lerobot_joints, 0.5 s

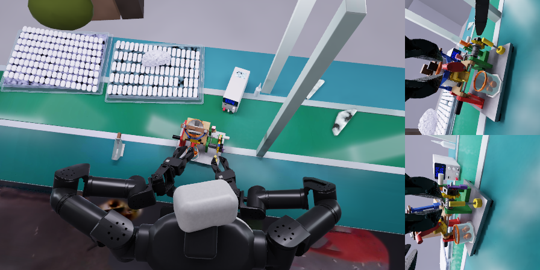R joints -56 -52 112 -129 114 10 65, 374 -56 140, 80 30 -53, -33 94 3, 20. L joints -72 64 -123 -136 -98 27 -49, 401 81 205, 76 -39 -51, 24 91 -34, 27. Camera 49 -5 1389, 34 2 -94, 5 -100 0
{"right_j1.pos": -56.0, "right_j2.pos": -52.0, "right_j3.pos": 112.3, "right_j4.pos": -128.5, "right_j5.pos": 114.2, "right_j6.pos": 10.3, "right_j7.pos": 65.0, "right_grip.pos": 22, "left_j1.pos": -72.1, "left_j2.pos": 63.8, "left_j3.pos": -123.0, "left_j4.pos": -135.9, "left_j5.pos": -97.6, "left_j6.pos": 27.1, "left_j7.pos": -48.6, "left_grip.pos": 30}

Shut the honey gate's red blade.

{"right_j1.pos": -56.0, "right_j2.pos": -52.0, "right_j3.pos": 112.3, "right_j4.pos": -128.5, "right_j5.pos": 114.2, "right_j6.pos": 10.3, "right_j7.pos": 65.0, "right_grip.pos": 22, "left_j1.pos": -70.0, "left_j2.pos": 58.5, "left_j3.pos": -121.4, "left_j4.pos": -130.9, "left_j5.pos": -95.9, "left_j6.pos": 30.2, "left_j7.pos": -49.5, "left_grip.pos": 28}
